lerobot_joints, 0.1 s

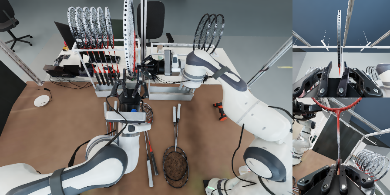R joints 30 11 4 -87 94 124 -134, 524 52 659, -1 100 -1, 83 2 56, 8. L joints -27 -18 -42 -119 121 104 -120, 352 55 787, 81 -4 58, -4 -100 0, 46. Camera 6 8 1116, 58 -2 -81, 1 -100 3
{"right_j1.pos": 30.1, "right_j2.pos": 11.4, "right_j3.pos": 4.1, "right_j4.pos": -87.1, "right_j5.pos": 94.2, "right_j6.pos": 123.7, "right_j7.pos": -134.0, "right_grip.pos": 9, "left_j1.pos": -26.9, "left_j2.pos": -17.9, "left_j3.pos": -41.8, "left_j4.pos": -118.9, "left_j5.pos": 120.8, "left_j6.pos": 103.7, "left_j7.pos": -119.6, "left_grip.pos": 53}

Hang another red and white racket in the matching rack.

{"right_j1.pos": 30.1, "right_j2.pos": 11.4, "right_j3.pos": 4.0, "right_j4.pos": -87.2, "right_j5.pos": 94.2, "right_j6.pos": 123.7, "right_j7.pos": -134.0, "right_grip.pos": 0, "left_j1.pos": -26.0, "left_j2.pos": -14.3, "left_j3.pos": -42.7, "left_j4.pos": -115.0, "left_j5.pos": 119.9, "left_j6.pos": 102.8, "left_j7.pos": -116.3, "left_grip.pos": 48}
